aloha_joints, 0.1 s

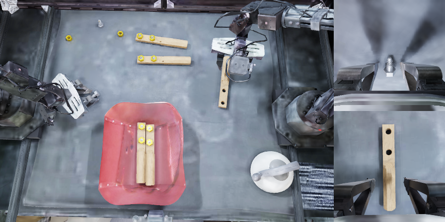R joints -40 0 34 14 64 -128, 145 -222 75, -24 3 -97, 15 99 0, 47. L joints -2 -11 71 63 18 82, 60 233 14, 28 -36 -89, 80 60 1, 34. Camera -246 -27 831, 30 1 -95, 3 -100 0
[-0.033, -0.198, 1.236, 1.102, 0.321, 1.436, 0.54, -0.701, -0.001, 0.585, 0.237, 1.110, -2.229, 0.75]

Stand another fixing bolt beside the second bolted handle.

[-0.032, -0.198, 1.237, 1.102, 0.321, 1.436, 0.55, -0.701, -0.001, 0.586, 0.237, 1.110, -2.229, 0.75]
